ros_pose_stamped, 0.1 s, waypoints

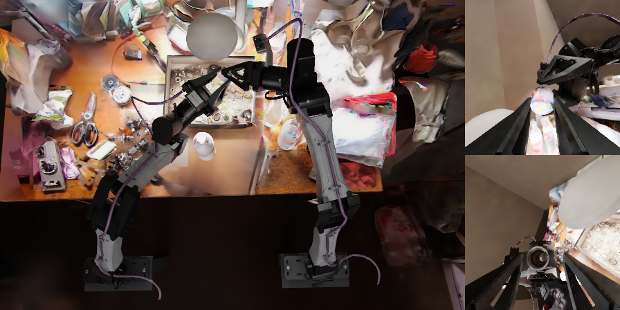R 486 -58 403, 28 93 -25, 42 -35 -84, 59. L 478 -36 394, 47 -71 52, -76 -62 -16, 32. Camera 83 -57 1254, 22 0 -97, -2 -100 0
right_pose: {position: {x: 0.4856, y: -0.0580, z: 0.4030}, orientation: {x: -0.785, y: -0.090, z: -0.244, w: 0.562}}
right_gripper: {position: 0.0591}
left_pose: {position: {x: 0.4778, y: -0.0355, z: 0.3938}, orientation: {x: 0.407, y: -0.271, z: 0.804, w: 0.338}}
left_gripper: {position: 0.0316}

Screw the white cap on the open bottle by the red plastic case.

right_pose: {position: {x: 0.4759, y: -0.0863, z: 0.4160}, orientation: {x: -0.780, y: -0.097, z: -0.247, w: 0.566}}
right_gripper: {position: 0.0631}
left_pose: {position: {x: 0.4615, y: 0.0003, z: 0.3565}, orientation: {x: 0.440, y: -0.249, z: 0.802, w: 0.317}}
left_gripper: {position: 0.0000}
